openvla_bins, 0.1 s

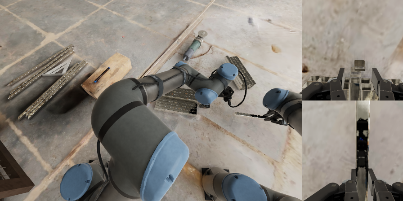R 623 91 660, 6 46 89, -19 88 -44, 19. L 321 16 777, 3 44 90, -20 88 -43, 44. Camera 754, -3 -45 -89

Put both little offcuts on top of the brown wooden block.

128 128 128 128 128 128 14 128 130 133 128 128 128 127
